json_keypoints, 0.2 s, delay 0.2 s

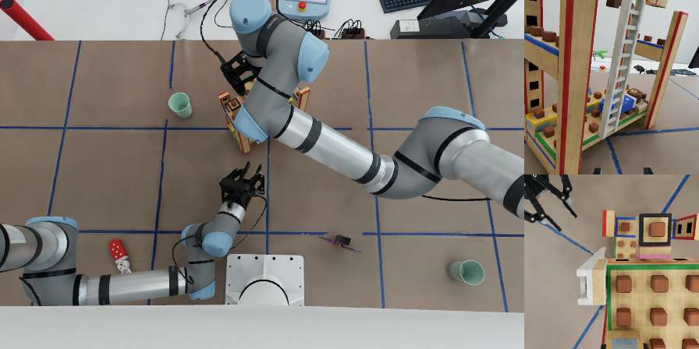R 583 -18 337, 9 -13 -99, 84 54 1, 32. L 414 40 109, 86 -33 -39, -29 -95 15, 39. Camera 143 -10 1103, 24 2 -97, 1 -100 -2
{"right": {"points": [571.9, -2.2, 455.8, 560.8, -31.6, 337.1, 604.4, -3.8, 337.4]}, "left": {"points": [311.0, 79.7, 156.1, 405.5, 12.4, 113.4, 422.9, 68.6, 104.7]}}

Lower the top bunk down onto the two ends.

{"right": {"points": [570.4, 10.0, 405.6, 571.7, -12.7, 287.3, 589.1, -2.8, 287.3]}, "left": {"points": [311.0, 79.7, 155.8, 405.6, 12.3, 113.1, 423.0, 68.9, 104.4]}}
